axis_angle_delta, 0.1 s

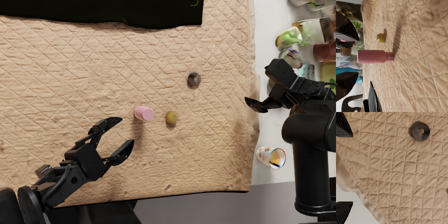R 313 -397 86, 13 5 -99, 84 -54 8, 105. L 178 25 118, 44 -76 -47, 86 50 0, 56. Camera 301 205 870, -9 -37 -92, 4 -93 37

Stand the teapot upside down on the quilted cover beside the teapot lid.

right position: -0.3 -4.5 0.4; rotation: 0.10 -0.04 -0.99 20.2; gripper: 10.5
left rotation: 0.35 -0.26 -0.90 0.1; gripper: 5.8
